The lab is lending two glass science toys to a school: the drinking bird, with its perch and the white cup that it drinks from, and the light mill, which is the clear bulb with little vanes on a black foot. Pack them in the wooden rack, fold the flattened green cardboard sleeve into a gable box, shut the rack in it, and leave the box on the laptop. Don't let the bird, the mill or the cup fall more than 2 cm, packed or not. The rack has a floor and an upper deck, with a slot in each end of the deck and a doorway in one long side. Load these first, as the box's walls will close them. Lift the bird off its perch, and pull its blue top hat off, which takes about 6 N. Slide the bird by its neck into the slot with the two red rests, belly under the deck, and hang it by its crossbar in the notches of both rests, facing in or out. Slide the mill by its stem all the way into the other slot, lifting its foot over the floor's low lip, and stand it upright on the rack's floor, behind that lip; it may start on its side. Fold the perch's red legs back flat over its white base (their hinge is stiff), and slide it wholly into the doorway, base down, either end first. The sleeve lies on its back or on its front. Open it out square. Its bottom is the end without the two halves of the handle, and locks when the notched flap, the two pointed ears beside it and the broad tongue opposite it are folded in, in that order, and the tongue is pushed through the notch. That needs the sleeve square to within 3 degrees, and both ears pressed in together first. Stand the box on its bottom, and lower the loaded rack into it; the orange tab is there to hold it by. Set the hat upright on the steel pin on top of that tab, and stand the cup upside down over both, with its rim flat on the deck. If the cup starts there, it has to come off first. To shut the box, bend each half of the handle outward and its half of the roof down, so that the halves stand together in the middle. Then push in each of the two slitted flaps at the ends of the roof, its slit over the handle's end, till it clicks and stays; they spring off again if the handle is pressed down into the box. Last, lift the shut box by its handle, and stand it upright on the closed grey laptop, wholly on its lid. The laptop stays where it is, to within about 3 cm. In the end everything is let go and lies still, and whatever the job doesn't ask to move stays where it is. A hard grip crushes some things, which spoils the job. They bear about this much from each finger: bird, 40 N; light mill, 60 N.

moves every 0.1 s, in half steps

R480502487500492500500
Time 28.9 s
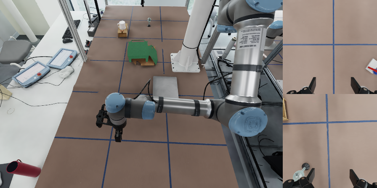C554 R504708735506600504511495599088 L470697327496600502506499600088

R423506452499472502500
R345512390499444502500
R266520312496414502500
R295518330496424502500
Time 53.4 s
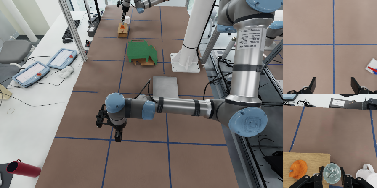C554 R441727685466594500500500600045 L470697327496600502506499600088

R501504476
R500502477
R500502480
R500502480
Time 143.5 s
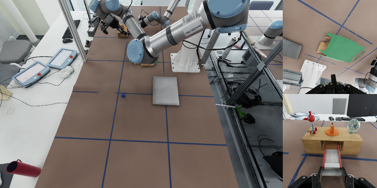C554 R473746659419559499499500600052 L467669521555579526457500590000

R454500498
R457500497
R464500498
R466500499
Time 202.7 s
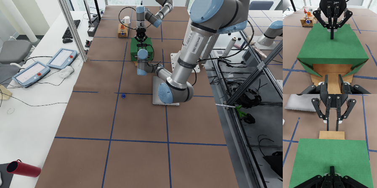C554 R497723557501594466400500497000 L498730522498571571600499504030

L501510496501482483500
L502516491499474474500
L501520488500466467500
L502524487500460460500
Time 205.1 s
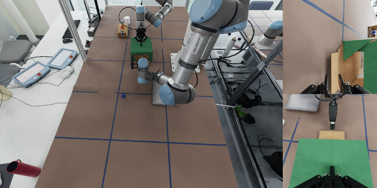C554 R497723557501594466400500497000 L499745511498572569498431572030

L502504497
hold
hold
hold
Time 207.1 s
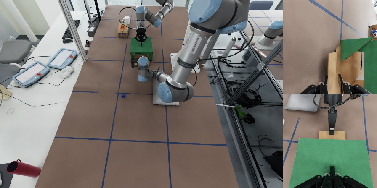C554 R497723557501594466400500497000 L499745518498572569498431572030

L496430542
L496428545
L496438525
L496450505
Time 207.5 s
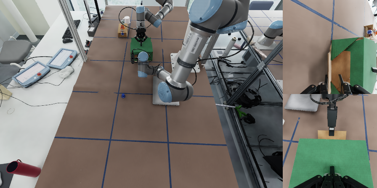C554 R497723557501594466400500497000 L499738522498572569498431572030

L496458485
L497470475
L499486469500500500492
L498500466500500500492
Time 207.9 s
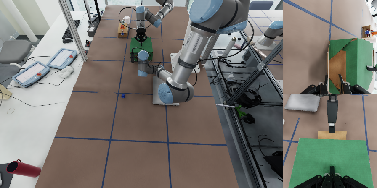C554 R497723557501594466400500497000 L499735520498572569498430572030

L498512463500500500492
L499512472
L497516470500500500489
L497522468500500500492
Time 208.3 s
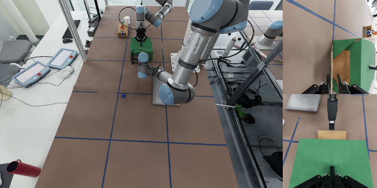C554 R497723557501594466400500497000 L499736516498572570498430572022

L497524465500500500492
L497520470500500500492
L497526480500500500482
L497530490500500500485
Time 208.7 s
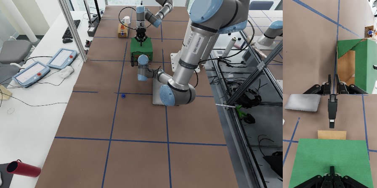C554 R497723557501594466400500497000 L499739513498572570498430572015

L496528495500500500485
L498520499500500500485
L500512503500500500494
L500506503
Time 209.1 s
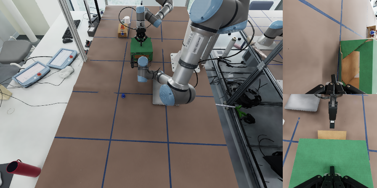C554 R497723557501594466400500497000 L499742512498572569498431572000

hold
L500504513
L499508524
L499510532
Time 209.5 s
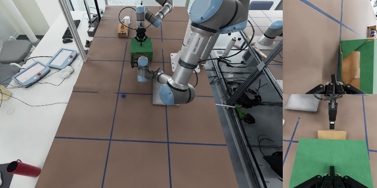C554 R497723557501594466400500497000 L499743513498572569498431572000

L499500534
L498490536
L498480536
L498474536
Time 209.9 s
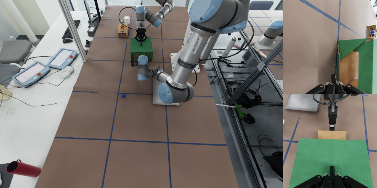C554 R497723557501594466400500497000 L499742517498572569497431572000

L500474540
L499476544
L499480547
L499486542
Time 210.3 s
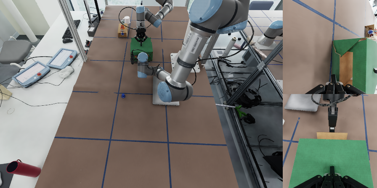C554 R497723557501594466400500497000 L499740522498572569498431572000

L499494542
L499502542
L499508542
L498508536
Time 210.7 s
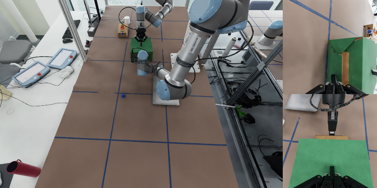C554 R497723557501594466400500497000 L499740527498572569498431572000

L499506532
L499502527
L499500524
L499500524
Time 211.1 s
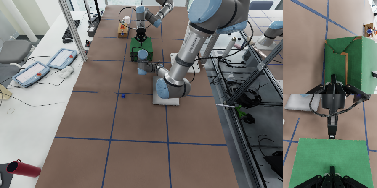C554 R497723557501594466400500497000 L499740531498572569498431572000

L499500527
L498502529
L500502530
L499504532
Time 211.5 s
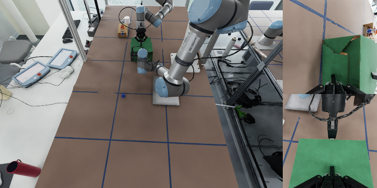C554 R497723557501594466400500497000 L498741534498572569498431572000

L501502526
L501502518
L502500511
L501498506
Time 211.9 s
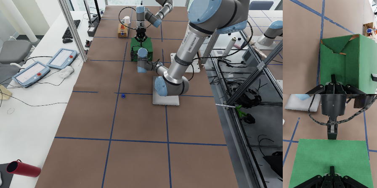C554 R497723557501594466400500497000 L498741536498572569498431572000

L501474486
L502450464
L502426444
L499412429
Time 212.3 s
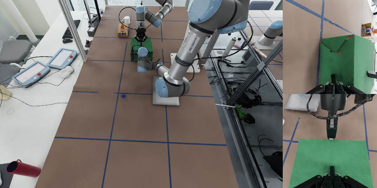C554 R497723557501594466400500497000 L499737533498572569498431572000

L499404422
L500400417
L498422436
L499444454
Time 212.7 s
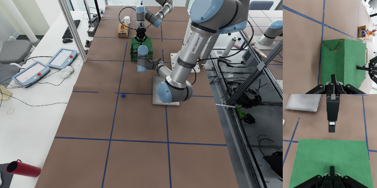C554 R497723557501594466400500497000 L499726524498572569498431572000

L498466473
L498480486
L499490492
L498494496
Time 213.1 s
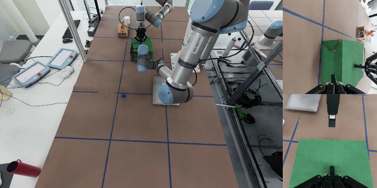C554 R497723557501594466400500497000 L499723522498572569498431572000

L498496496
hold
hold
hold
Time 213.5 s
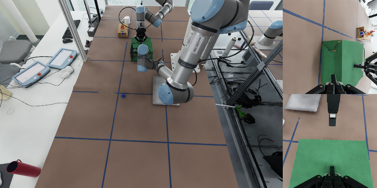C554 R497723557501594466400500497000 L499723521498572569498431572000

hold
hold
R502474517498502499500 L501472478500500500527
R505444534498506496500 L502442451500500500527
R504444538496510492514 L501432446500500500540
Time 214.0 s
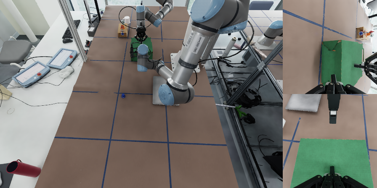C554 R497721558502594466400501497000 L499720519498572569498431572005

R502450534494512491505 L503434447500500500540
R501468528494514491505 L502444454500500500540
R500482523496514489505 L502452461500500500529
R498488519496514489500 L502456464500500500521
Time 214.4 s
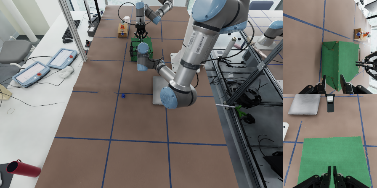C554 R498716562504593464400505503007 L499713513498572569498431572043

R498492516494516488495 L501458466500500500515
R498494513494514491500 L502464471500500500509
R499496522492522484500 L501474478
R497496530490530480500 L502484487
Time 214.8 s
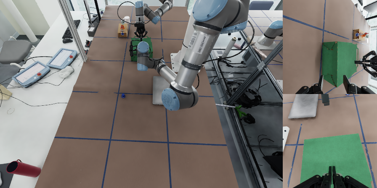C554 R498716564506592461401510509005 L499709510498572569498431572055

R497496528492526481514 L500492493
R497496533490532477509 L501496496
R498496536488534473509
R497496530490528477509
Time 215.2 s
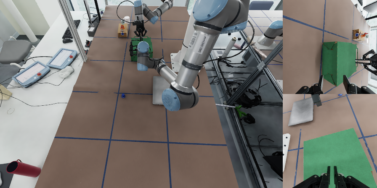C554 R498715568509590456404520521014 L499708509498572569498431572055

R498496536489532474505
R497496538488536473500
R499496532490530477500
R498496536488534476508
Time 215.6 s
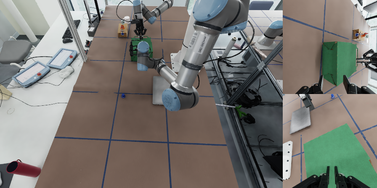C554 R498715572512586451411531533016 L499708509498572569498431572055

R497494538488536473506
R497496530490530477500
R496494535489532474508
R497494538488536473506
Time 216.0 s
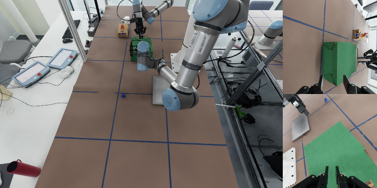C554 R497715576513583445420541543022 L499708509498572569498431572055

R499496532490530477500
R498496536488532476508
R498496539488536473506
R499496532491528478500
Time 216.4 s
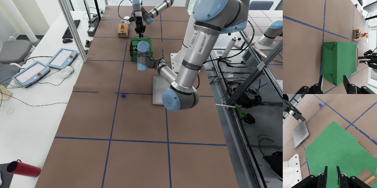C554 R497714580514578440431551551026 L499708509498572569498431572055

R498496536489532474508
R497494538488536473506
R497496530490530477500
R496494535489534474508
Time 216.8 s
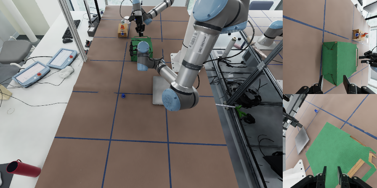C554 R497714584513574434444560557033 L499708509498572569498431572055

R497494538488536473506
R497496533491530478500
R498496536488532476508
R497496538488536473506
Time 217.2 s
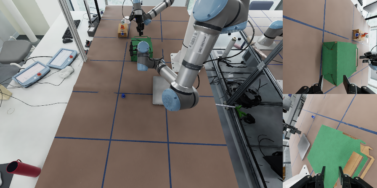C554 R497714588511570429459568561037 L499708509498572569498431572055

R496496532490530477500
R496494535488532476508
R497494538489534474506
R496496532491528478500
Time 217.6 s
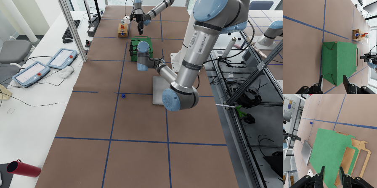C554 R497713592508566425475574562042 L499708509498572569498431572055

R495498534490530477508
R496500532490530477506
R496500532489530479500
R496506525492522484505
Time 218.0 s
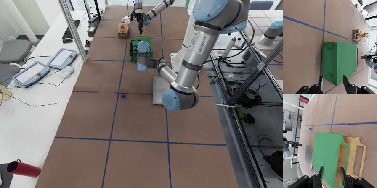C554 R497713595505562422489578561048 L499708509498572569498431572055

R497512520494516488500
R498518513498510493500
R498520509498506496500
R498522506
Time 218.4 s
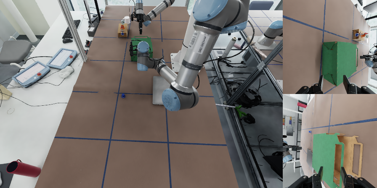C554 R497715597503560420496580560050 L499708509498572569498431572055

R499520504
R499518504
R499516502
R497514500
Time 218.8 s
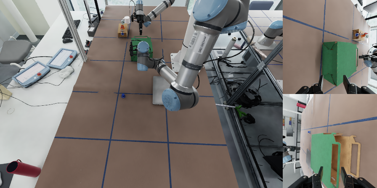C554 R497718598503560420496580560050 L499708509498572569498431572055

R497512500
R497512500
R498510499
R498508499
